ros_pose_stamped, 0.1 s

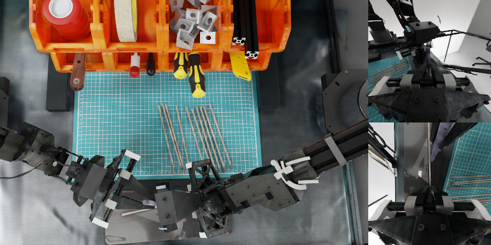R -196 -48 31, -6 28 -96, 99 17 -1, 3. L -199 43 100, -42 -89 -18, -90 43 0, 7. Camera -167 8 791, 19 -5 -98, -3 -100 5
right_pose: {position: {x: -0.1964, y: -0.0480, z: 0.0313}, orientation: {x: -0.640, y: -0.755, z: -0.090, w: 0.114}}
right_gripper: {position: 0.0033}
left_pose: {position: {x: -0.1989, y: 0.0426, z: 0.1004}, orientation: {x: 0.410, y: -0.650, z: 0.342, w: 0.541}}
left_gripper: {position: 0.0073}

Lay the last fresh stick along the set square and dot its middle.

right_pose: {position: {x: -0.1945, y: -0.0523, z: 0.0196}, orientation: {x: -0.643, y: -0.754, z: -0.086, w: 0.100}}
right_gripper: {position: 0.0000}
left_pose: {position: {x: -0.1998, y: 0.0435, z: 0.0990}, orientation: {x: 0.410, y: -0.650, z: 0.341, w: 0.542}}
left_gripper: {position: 0.0000}
